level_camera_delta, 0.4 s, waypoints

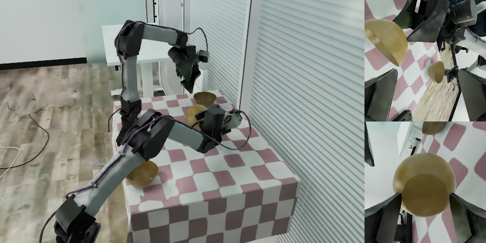R 95 618 1074, 9 10 99, 46 88 -13, 68. L 33 499 1168, 53 39 -75, -14 -83 -54, 86. Camera 725, 0 50 86, 100 0 0

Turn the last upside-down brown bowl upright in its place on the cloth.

R514468504543500516460 L513502487490498497501
